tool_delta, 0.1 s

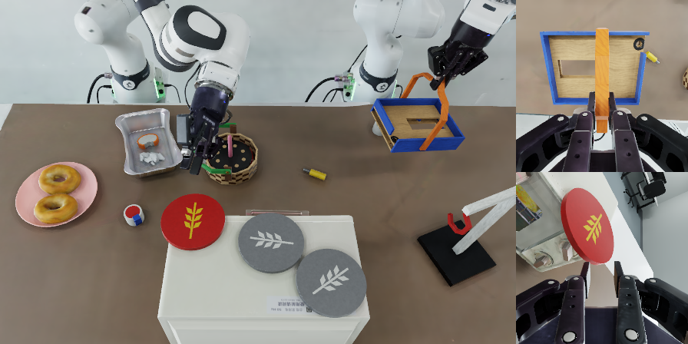R -117 651 493, -23 37 -90, -52 -83 -20, 28. L 410 573 673, -13 99 -2, -97 -13 -19, 15. Camera 887, 2 80 59, 100 -3 0

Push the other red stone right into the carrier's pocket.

R513484490478502476501 L500500500500500500485
